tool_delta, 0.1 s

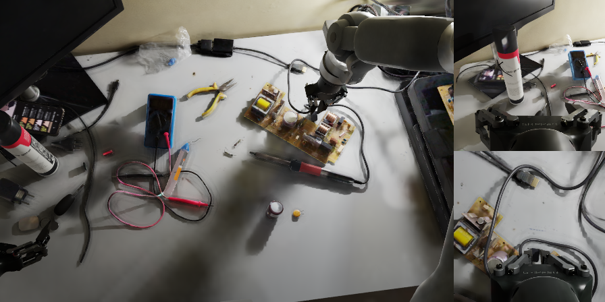R 212 987 460, -6 100 -3, 99 7 12, 14. L -377 826 171, 10 59 80, 99 4 -15, 102. Camera 999, 0 94 34, 100 0 0

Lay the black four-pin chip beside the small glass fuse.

R502500493500500500486 L500500500500500500501
